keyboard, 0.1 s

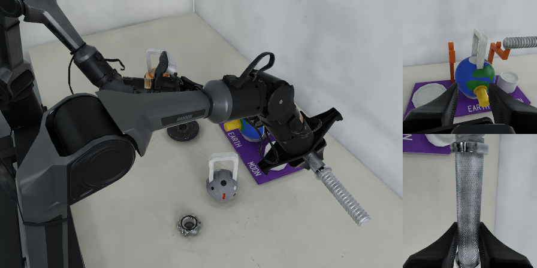R 203 487 419, 52 84 16, 78 -55 31, 24. L 1 516 652, 96 25 16, 18 -6 -98, 39. Camera 669, -1 71 71, 100 1 0

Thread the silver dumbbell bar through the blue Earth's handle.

R> d2 f1 w2 x24 L> a2 f1 s1
